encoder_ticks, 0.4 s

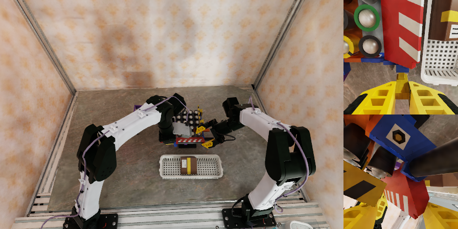R joints 5 98 67 -54 -50 59, 299 -146 138, -2 77 -64, -78 -41 -46, 50. L joints -41 118 107 -69 5 47, 302 -8 134, 6 -16 -98, -100 2 -7, 13. Camera -119 16 833, 62 -4 -78, -5 -100 2
2111,3162,2810,1435,1479,2724,50,1583,3395,3260,1262,2101,2583,13

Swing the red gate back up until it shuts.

2103,3165,2839,1449,1431,2714,50,1578,3378,3236,1271,2105,2594,0
